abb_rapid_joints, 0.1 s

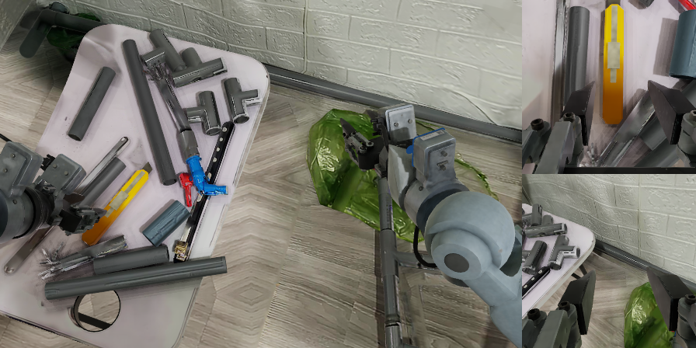R joints -59 45 8 130 67 -41 41, 505 -162 439, 83 20 -53, 22 -98 -3, 46. L joints 115 17 -58 -115 -87 36 1, 436 270 360, 35 -27 -90, -62 -78 0, 45. Camera 105 31 1196, 39 -4 -92, -11 -99 0
T_ROB_R: MoveAbsJ [-59.0,45.4,7.9,130.0,67.0,-41.4,40.6], vmax, fine, tool0;
T_ROB_R: g_MoveTo 45.6;
T_ROB_L: MoveAbsJ [115.0,16.7,-57.9,-115.2,-86.6,36.0,1.0], vmax, fine, tool0;
T_ROB_L: g_MoveTo 44.9;

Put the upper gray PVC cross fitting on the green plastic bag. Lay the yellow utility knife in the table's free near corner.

T_ROB_R: MoveAbsJ [-46.5,46.6,-4.0,125.6,76.0,-41.3,50.4], vmax, fine, tool0;
T_ROB_R: g_MoveTo 44.3;
T_ROB_L: MoveAbsJ [114.3,26.8,-52.6,-111.2,-91.4,33.4,2.2], vmax, fine, tool0;
T_ROB_L: g_MoveTo 44.2;
